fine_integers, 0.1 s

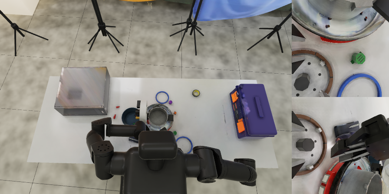R 118 -121 53, 45 68 -57, 83 -55 0, 49. L 195 -45 63, 19 -33 -93, -86 -51 0, 26. Camera -19 35 1404, 38 1 -92, 3 -100 0
11766,-12073,5331,-21618,-11643,-11261,4863,19529,-4456,6264,25224,-14432,4972,2616

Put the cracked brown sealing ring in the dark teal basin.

11754,-12064,5331,-21633,-11637,-11241,4950,19423,-5042,5989,25240,-14510,4943,2612
